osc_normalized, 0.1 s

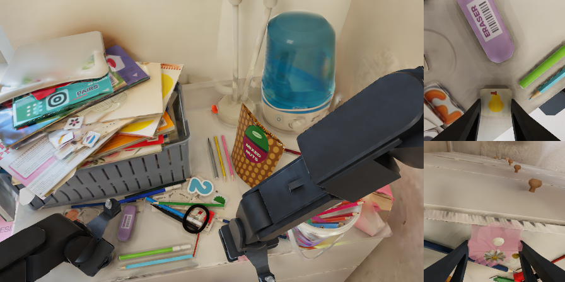R 410 -40 14, 19 3 -98, -15 99 0, 59. L 435 266 19, 14 -15 -98, -69 -72 1, 36. Camera 114 82 765, 62 -11 -78, -17 -98 0

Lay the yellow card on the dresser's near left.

[0.003, 0.002, 0.000, 0.014, 0.002, 0.000, -0.09, 0.003, 0.000, 0.000, 0.008, 0.000, 0.007, 0.01]
